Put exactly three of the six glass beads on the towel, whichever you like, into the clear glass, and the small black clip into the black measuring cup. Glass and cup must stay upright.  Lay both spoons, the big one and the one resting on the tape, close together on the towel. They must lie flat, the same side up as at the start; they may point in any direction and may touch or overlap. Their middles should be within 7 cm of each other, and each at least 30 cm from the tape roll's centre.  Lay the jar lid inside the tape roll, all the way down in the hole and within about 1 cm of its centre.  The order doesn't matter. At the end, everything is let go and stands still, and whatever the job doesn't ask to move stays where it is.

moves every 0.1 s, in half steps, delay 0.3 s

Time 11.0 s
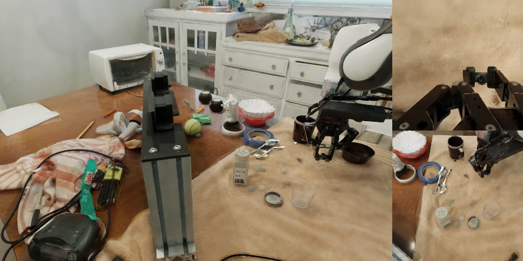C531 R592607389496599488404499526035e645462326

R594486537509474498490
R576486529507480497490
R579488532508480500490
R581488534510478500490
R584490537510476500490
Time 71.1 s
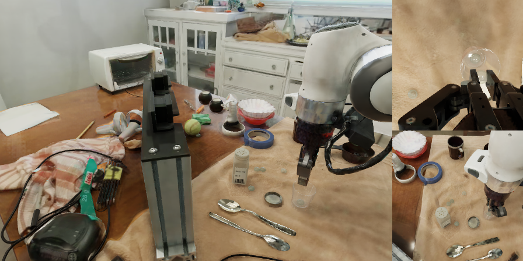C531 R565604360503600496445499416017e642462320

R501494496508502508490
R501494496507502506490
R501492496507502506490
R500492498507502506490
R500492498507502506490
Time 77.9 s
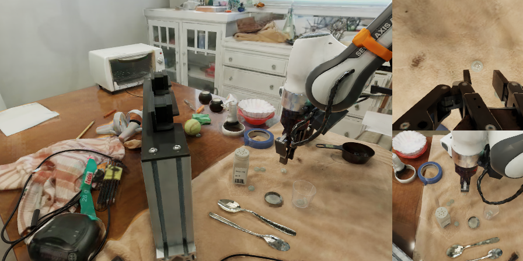C531 R567612393500600500425500434034e629467333

hold
R500516498
R500530498
R500538500
R500542502
R498530502
R496524501
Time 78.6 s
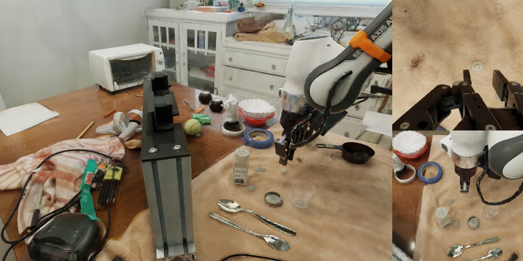C531 R567613393500600499425500434034e627468334

R496520501
R494520499
R494516499
R495518497
R493518494
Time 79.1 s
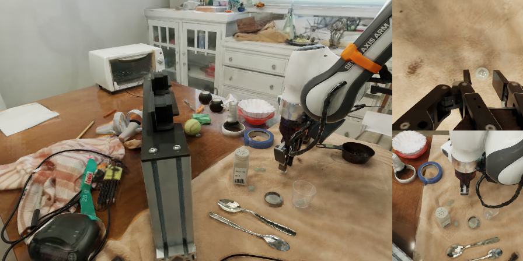C531 R567619393501600499425500434034e624470336

R493516494
R493512494
R493506494
R493502494
R491500496
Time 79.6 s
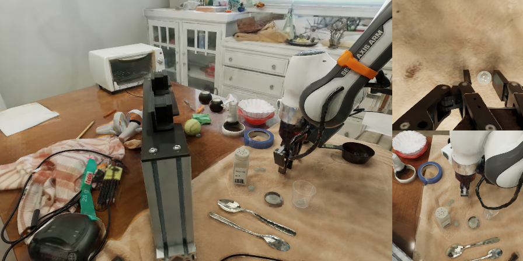C531 R567622393501600499425500434034e622471337

R491500496
R493502496
R493502494
R493502494
R493502494
R493502494
R493502494
R495502495
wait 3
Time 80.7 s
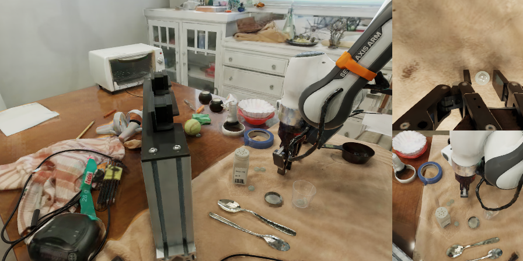C531 R567622393501600500425500434034e621471338

hold
R502500500500502500466
R500500498500502500466
R500500498500502500470
R500500498500500500480
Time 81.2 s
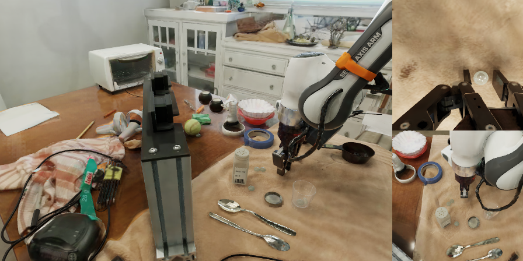C531 R566622393500600500425500434032e621471338

R500500498500500500483
R500500498500500500483
R500500498500500500483
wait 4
R502474498
R502448498
R501408486
R504372470
R509366432
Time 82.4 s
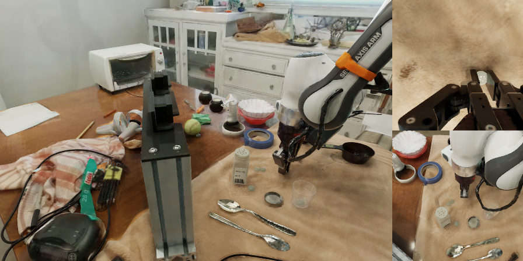C531 R566622393500600500425500434017e622471337

R512374398
R517414377
R522450372
R525476387
R527488416
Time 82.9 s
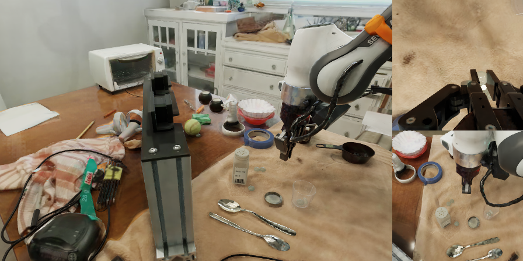C531 R563604386498600500425499433017e633465329

R525496434
R520500447
R516502454
R513502460
R510500465
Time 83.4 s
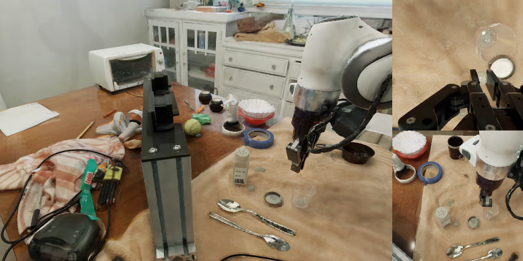C531 R564601369499600499426498433017e642462321

R508498471
R507498475
R507498475
R507498475
R507496477
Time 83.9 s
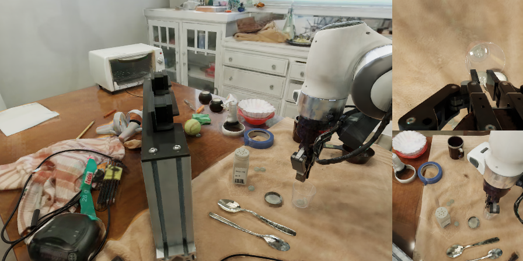C531 R565603363500600498426499433017e643462320

R508494483
R506492489
R506492491
R506492493
R506492493
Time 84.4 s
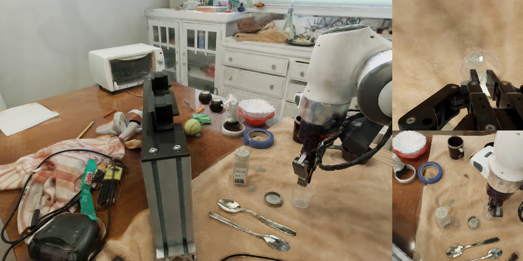C531 R565604360500600498426499433017e643462319

R506492493
R506492493
R508492493
R507494495
R504496499
R504498501
hold
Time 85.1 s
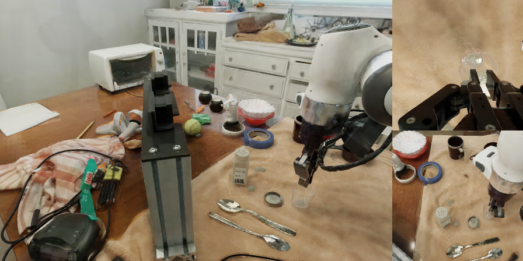C531 R565603359500600499425500434017e644462318

hold
hold
hold
hold
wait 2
R501510504
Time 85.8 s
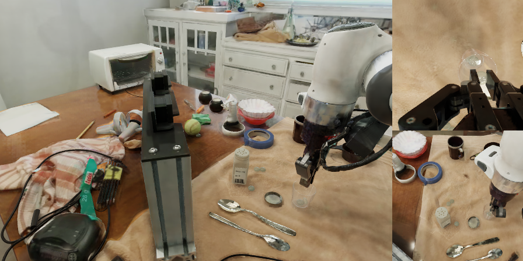C531 R566603359500600500425500434017e645462318

R499522504
R500526502
R498530502
R498532502
R495530503
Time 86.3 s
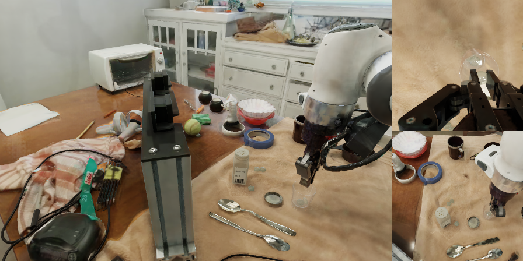C531 R566603359500600500425500434017e645462318

R495524503
R495518503
R495514503
R495510503
R495508503500500500514
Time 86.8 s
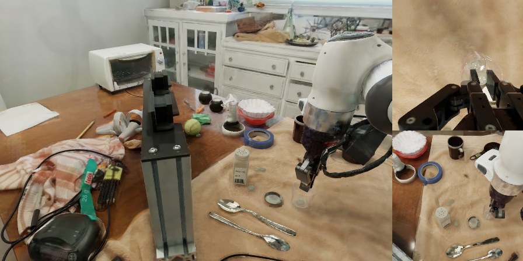C531 R566607359500600500425500434017e643462319

R495506503500500500506
R495504503500500500506
R495504503
R495484503
R495464503
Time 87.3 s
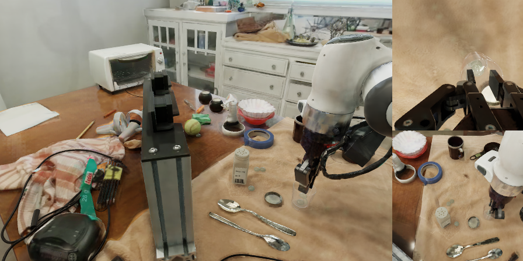C531 R566608359500600500425500434024e642462320

R471448510
R450434516
R430458520
R424486520
R429514517497500493500
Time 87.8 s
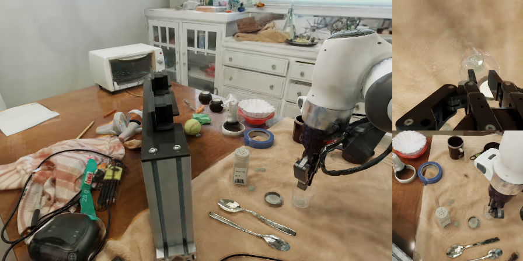C531 R565606360499600501425499434022e643462319

R448526511495500493500
R464538506496500491537
R474542505495502493537
R477542501497502495534
R477538501497500497524
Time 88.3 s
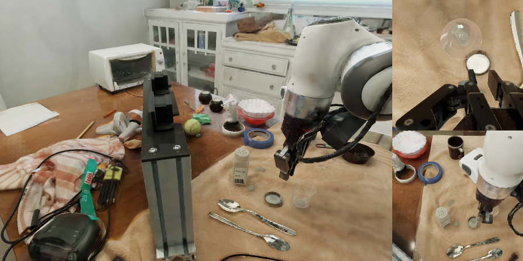C531 R554601363497600502425499434024e638463321

R477534501498500500514
R477530501498500500505
R480526500
R480526500
R480526500
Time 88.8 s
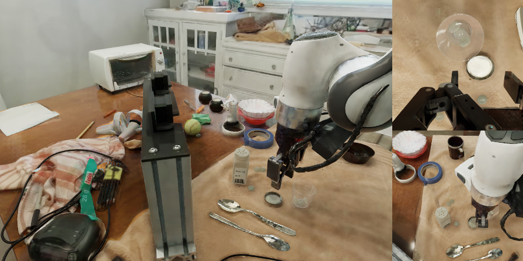C531 R553607364500600501425500434060e632464324

R480520498
R482516498
R482510498
R482506498
R482506498
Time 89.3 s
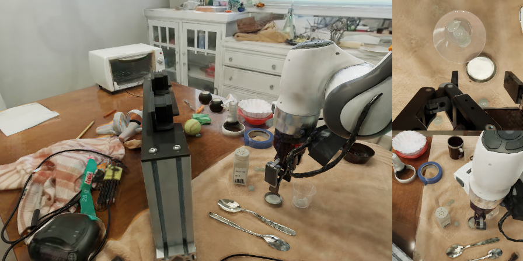C531 R552611364500600501425501434060e629465325

R484506497
R484506497
R484506497
R484506497
R484506497
R484506497
R486506497
R492506498
R496504499
hold
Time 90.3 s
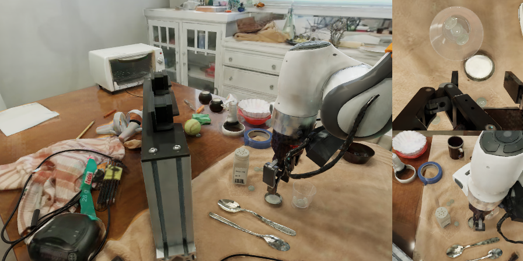C531 R551611364499600501425500433060e628466326

R504498501
R504498501
R506496501
R506496501
R506496501
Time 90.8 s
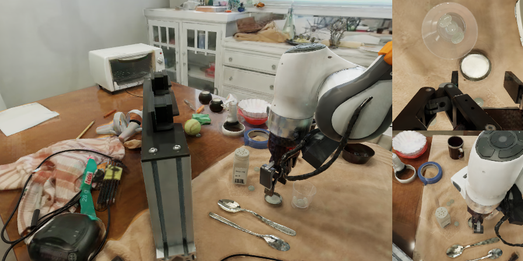C531 R550612364500600501425500434060e626466326

R506496501
R506496501
R506496501
R504496499
R504496499
R503496497
R503496497
R504514499
R504528501
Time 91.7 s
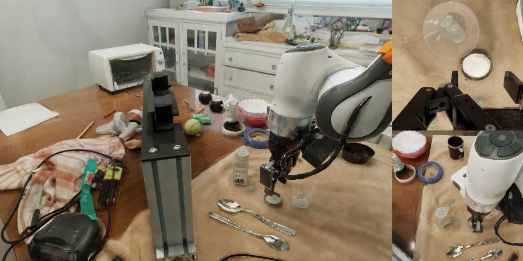C531 R550612364500600500425500434060e626467327

R504540501
R502544502
R500534502
R498530502
R495524503
R495522503
R495520503
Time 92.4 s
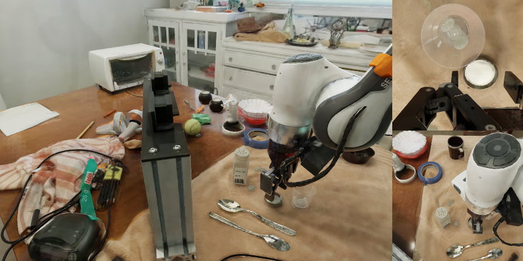C531 R551617364501600500424500435060e622468328

R494522501
R494522501
R494520501
R494514501
R493510503
